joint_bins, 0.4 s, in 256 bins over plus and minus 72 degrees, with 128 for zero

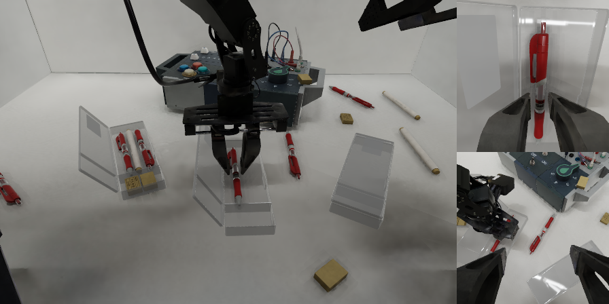R joints 30 -54 63 3 33 2, 211 -163 255, 60 41 -69, 49 -87 -9, 68. L joints -49 27 22 1 40 -53, 247 -1 28, 0 -1 -100, 4 -100 1, 17. Camera -104 13 312, 81 0 -59, -1 -100 0

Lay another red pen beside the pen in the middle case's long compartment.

128 128 128 128 128 128 255 128 113 126 128 145 121 61
